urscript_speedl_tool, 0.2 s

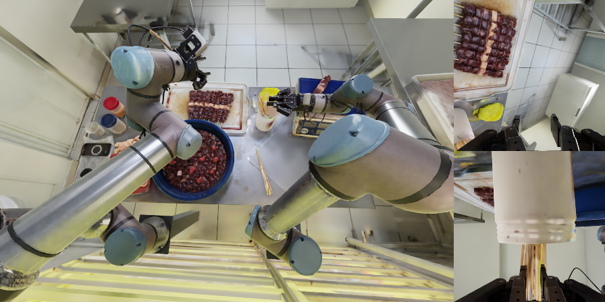R 181 594 416, -99 8 12, -12 -4 -99, 21. L -88 444 459, 37 64 67, -23 -64 74, 44. Camera 812, -2 95 30, 100 2 0

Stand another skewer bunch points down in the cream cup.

speedl(in_tool([0.000, 0.000, -0.002, 0.00, 0.00, 0.00]), a=5) # right
rq_move(154) # right
speedl(in_tool([0.000, 0.000, 0.000, 0.00, 0.00, 0.00]), a=5) # left
rq_move(128) # left
